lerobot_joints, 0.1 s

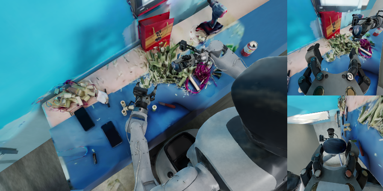R joints -64 -57 77 -79 28 9 69, 470 -145 202, 30 94 -14, -13 -11 -99, 73. L joints 79 -61 -65 -102 59 -23 -5, 464 60 213, 64 -76 -8, -76 -65 5, 90. Camera 183 292 1140, 25 -18 -95, -59 -81 0
{"right_j1.pos": -64.0, "right_j2.pos": -56.6, "right_j3.pos": 77.2, "right_j4.pos": -78.7, "right_j5.pos": 28.5, "right_j6.pos": 9.3, "right_j7.pos": 68.5, "right_grip.pos": 61, "left_j1.pos": 78.8, "left_j2.pos": -61.2, "left_j3.pos": -65.5, "left_j4.pos": -101.7, "left_j5.pos": 59.4, "left_j6.pos": -23.0, "left_j7.pos": -5.2, "left_grip.pos": 74}

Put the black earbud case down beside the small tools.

{"right_j1.pos": -70.4, "right_j2.pos": -44.8, "right_j3.pos": 82.2, "right_j4.pos": -87.9, "right_j5.pos": 26.9, "right_j6.pos": 14.3, "right_j7.pos": 65.1, "right_grip.pos": 27, "left_j1.pos": 80.2, "left_j2.pos": -60.8, "left_j3.pos": -66.1, "left_j4.pos": -104.4, "left_j5.pos": 59.0, "left_j6.pos": -20.6, "left_j7.pos": -8.0, "left_grip.pos": 77}
